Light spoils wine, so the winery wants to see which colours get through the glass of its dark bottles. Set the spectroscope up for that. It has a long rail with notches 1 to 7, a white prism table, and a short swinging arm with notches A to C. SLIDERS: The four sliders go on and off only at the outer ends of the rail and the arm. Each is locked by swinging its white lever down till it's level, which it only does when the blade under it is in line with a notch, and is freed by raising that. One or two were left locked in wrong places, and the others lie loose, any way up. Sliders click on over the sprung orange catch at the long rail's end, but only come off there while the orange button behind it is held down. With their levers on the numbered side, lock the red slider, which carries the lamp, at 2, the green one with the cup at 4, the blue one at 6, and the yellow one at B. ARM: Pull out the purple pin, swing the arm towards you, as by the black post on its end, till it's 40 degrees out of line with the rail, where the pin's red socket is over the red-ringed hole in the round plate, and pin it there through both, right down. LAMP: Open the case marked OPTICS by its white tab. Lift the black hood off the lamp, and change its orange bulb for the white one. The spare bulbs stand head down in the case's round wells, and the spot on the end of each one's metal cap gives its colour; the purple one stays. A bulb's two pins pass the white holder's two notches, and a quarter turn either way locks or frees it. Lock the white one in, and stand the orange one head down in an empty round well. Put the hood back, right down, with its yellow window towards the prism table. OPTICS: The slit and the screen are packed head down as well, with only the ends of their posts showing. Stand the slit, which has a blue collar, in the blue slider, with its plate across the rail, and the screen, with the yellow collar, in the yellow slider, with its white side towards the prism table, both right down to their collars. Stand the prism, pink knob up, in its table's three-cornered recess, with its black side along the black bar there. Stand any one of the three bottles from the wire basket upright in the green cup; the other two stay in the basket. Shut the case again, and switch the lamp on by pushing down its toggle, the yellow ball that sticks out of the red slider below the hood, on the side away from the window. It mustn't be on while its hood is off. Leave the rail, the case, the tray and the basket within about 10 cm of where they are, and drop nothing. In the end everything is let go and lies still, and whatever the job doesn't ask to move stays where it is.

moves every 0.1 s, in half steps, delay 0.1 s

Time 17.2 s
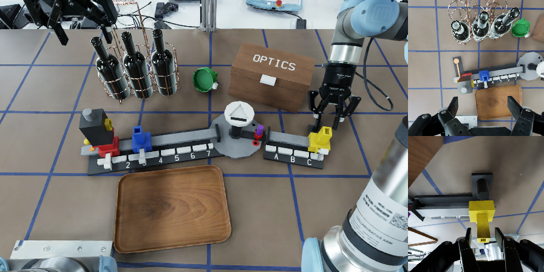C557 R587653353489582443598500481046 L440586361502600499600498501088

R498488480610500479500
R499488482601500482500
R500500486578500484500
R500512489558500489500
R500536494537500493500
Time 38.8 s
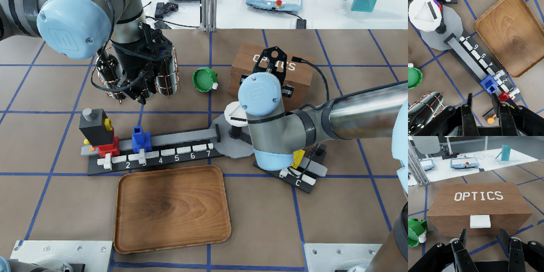C557 R546639386528564572593500464062 L463621356500600499448499415039

L504500499
L504500499
L504500499
hold
hold
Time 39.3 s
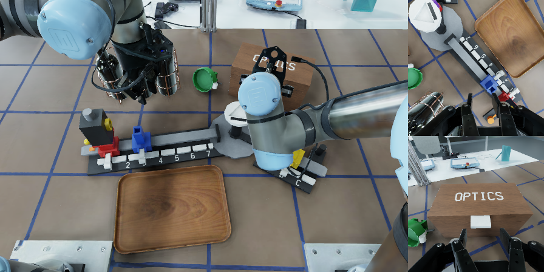C557 R546639386528564572593500464062 L464621356500600499448499415039

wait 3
R504506510
R505516520
R510530537
R514544550
R514544550
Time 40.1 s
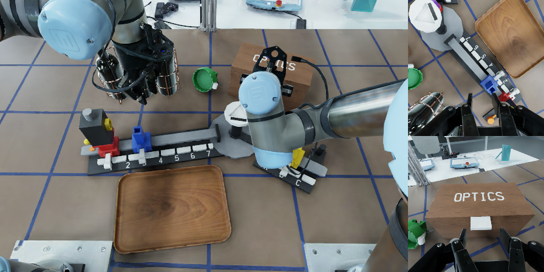C557 R547641388528564572593500464062 L464621356500600499448500415039

R514540544
R510528531
R507518519
R504512510499498501460
R501506504499498501460
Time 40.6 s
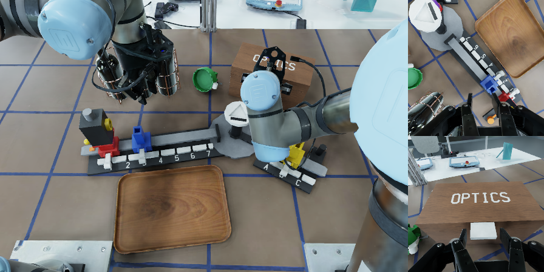C557 R549645394528564572593500464062 L464621356500600499448499415039

R500504503499498501460
hold
R500502500500500500460
R500502500500500500460
R500502500500500500460
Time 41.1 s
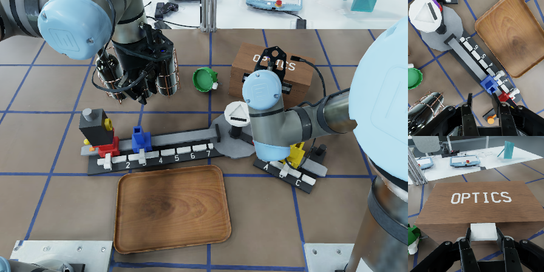C557 R549646394527565572594500465045 L464621356500600499448499415039

R500500500500500500460
R500494500493500501490
R500486500487500504490
R503468503474500508490
R504450507463502513490
R505428514450502520490
